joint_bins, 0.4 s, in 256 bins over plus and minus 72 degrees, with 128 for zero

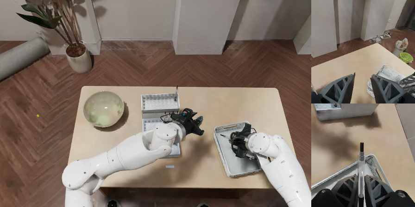R joints 7 -19 -12 -88 28 20 50, 531 -317 205, 45 28 -85, 89 -26 38, 8. L joints 13 -72 -20 -91 -103 34 42, 562 -143 345, 66 -57 -49, -58 -80 15, 23. Camera 68 8 1300, 50 2 -87, 6 -100 0

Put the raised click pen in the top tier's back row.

114 128 144 131 153 124 121 0 130 126 127 127 126 124 133 73
